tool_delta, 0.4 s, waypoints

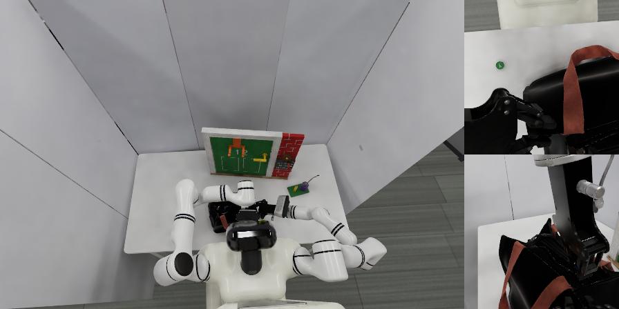R 78 1196 371, -83 50 25, 29 0 96, 17. L 31 1174 395, 0 98 20, -100 -1 3, 18. Camera 1371, -2 87 49, 100 2 0

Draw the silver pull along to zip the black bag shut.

R499505494497500501483 L502504463500500500499
